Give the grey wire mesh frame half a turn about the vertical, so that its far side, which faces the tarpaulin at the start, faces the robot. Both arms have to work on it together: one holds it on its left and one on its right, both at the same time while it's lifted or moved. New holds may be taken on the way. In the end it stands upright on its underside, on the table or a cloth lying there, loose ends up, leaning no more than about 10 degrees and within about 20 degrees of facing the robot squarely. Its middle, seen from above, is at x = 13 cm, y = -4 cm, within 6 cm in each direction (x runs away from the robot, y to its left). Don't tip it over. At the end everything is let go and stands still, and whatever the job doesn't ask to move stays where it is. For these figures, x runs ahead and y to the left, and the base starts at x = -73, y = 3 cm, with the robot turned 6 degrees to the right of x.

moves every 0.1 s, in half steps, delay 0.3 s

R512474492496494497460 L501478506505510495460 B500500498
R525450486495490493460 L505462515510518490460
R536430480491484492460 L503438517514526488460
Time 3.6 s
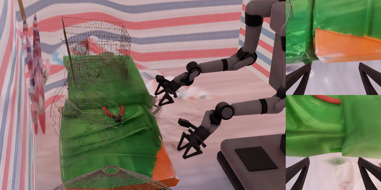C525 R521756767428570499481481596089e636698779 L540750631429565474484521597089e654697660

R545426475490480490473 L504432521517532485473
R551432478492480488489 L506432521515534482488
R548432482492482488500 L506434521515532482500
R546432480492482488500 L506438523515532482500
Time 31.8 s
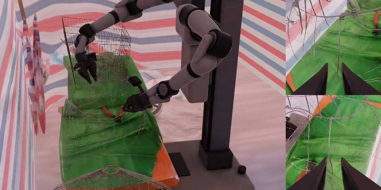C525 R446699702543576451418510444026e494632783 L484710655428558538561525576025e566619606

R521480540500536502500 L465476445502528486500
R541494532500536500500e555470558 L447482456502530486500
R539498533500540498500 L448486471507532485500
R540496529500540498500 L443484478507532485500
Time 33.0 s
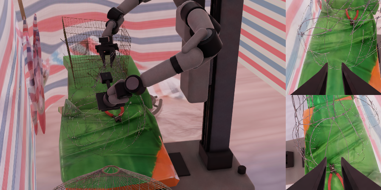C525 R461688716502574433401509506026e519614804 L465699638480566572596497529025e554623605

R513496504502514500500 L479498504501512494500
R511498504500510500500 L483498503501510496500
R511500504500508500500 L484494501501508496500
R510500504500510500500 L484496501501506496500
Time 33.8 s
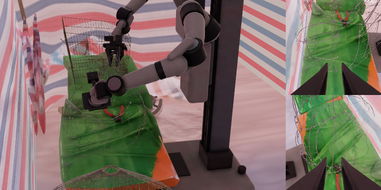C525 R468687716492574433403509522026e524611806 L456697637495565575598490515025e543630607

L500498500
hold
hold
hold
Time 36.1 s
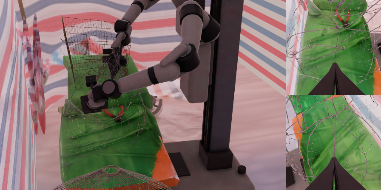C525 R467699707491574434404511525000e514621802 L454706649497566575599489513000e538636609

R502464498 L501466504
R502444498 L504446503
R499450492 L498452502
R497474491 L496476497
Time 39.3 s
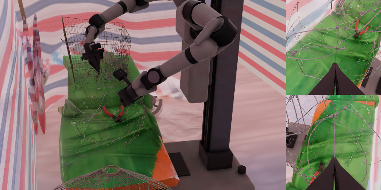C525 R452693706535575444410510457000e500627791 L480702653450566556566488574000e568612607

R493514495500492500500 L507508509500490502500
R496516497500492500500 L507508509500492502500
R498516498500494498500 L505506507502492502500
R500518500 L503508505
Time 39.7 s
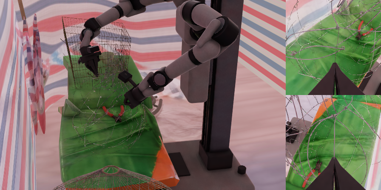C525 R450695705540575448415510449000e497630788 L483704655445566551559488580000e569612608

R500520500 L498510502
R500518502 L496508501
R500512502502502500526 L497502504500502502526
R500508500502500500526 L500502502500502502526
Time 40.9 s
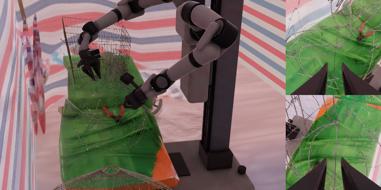C525 R451698703543575449417510445025e496633786 L484706656443565549557488582026e568613607

hold
hold
R487482514 L514484488
R477462526 L528468477
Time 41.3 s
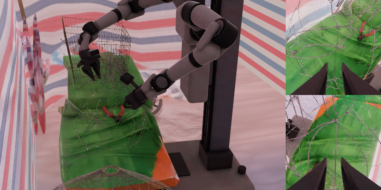C525 R450699704543575449417510446025e496632786 L484706656443565549557488582026e570612608

R466436545 L546446455
R457412551 L552430446
R459406560498498502540 L550420434500500500540
R466410565498498502540 L545418429500500500540
R483446540498498502540 L524448455500498502540
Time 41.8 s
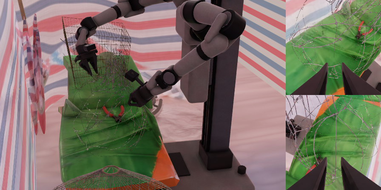C525 R444689712542575449416512447025e497629788 L491698649443565549557488582026e578603613

R496478511498498502530 L506480487500498502529
R505494495498494498518 L501496506502502500517
R508498491498494498506 L501496506502500500505
R506496491 L501496506
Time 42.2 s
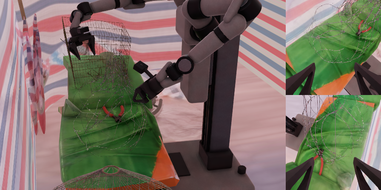C525 R438678722540576449415510449084e498624789 L497688638442566548556490582084e589594621

R503496496 L501496506
hold
hold
hold
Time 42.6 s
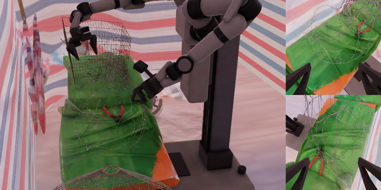C525 R439678721542575449416510447089e498624789 L497687639442566548557490582089e589594621

hold
hold
hold
hold
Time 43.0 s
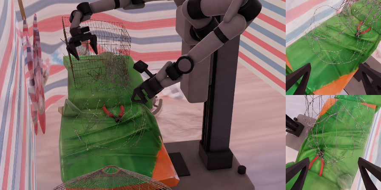C525 R439678721542575449416511446089e498624789 L497687640442565549556489582089e589594621

hold
hold
hold
hold
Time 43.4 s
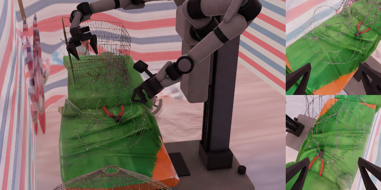C525 R440678721542575449416511446089e498624789 L497687640442565549557489582089e589594621

hold
hold
hold
hold
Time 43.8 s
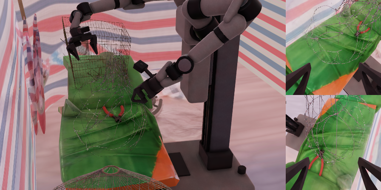C525 R440678721542575449416511446089e498624789 L497687640442565549556489582089e589594621

done
